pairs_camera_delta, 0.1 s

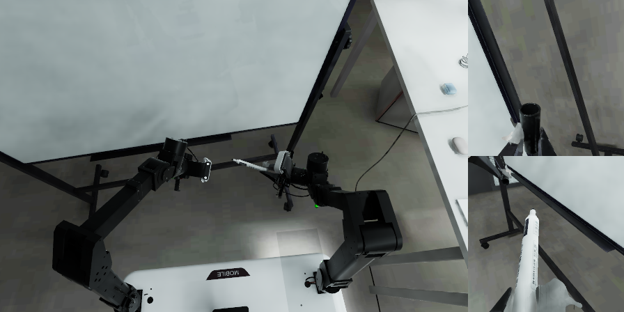R 106 49 856, -90 -18 39, 34 -85 41, 15. L -169 26 873, 11 -5 99, -17 98 7, 13. Camera 865, -2 -44 -90

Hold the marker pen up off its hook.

R: position x=-46 y=+22 z=+2 rotation rx=-0.9 ry=-3.7 rz=-7.6 grip=-15 | L: position x=+21 y=+8 z=-5 rotation rx=-0.8 ry=+0.2 rz=+0.0 grip=-13
